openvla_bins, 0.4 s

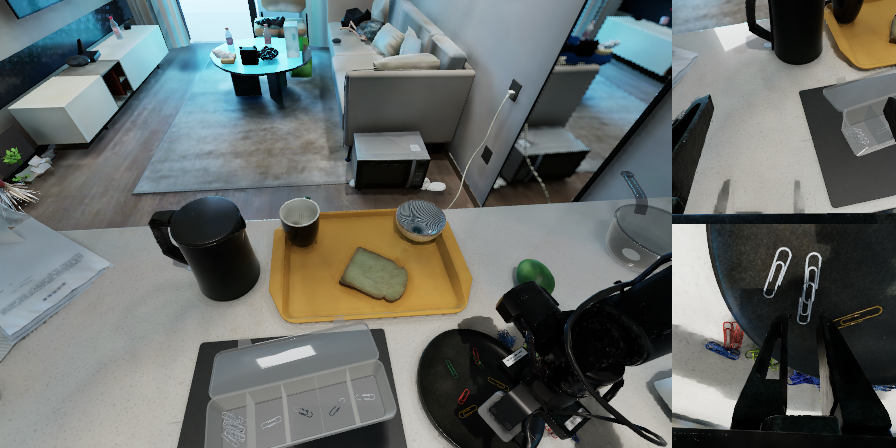R 290 278 466, 5 69 72, -47 -61 63, 16. L -286 212 196, 7 -53 85, 99 12 0, 101. Camera 573, 0 -68 -74

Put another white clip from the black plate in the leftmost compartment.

132 124 130 128 128 128 40 128 128 128 128 128 128 255
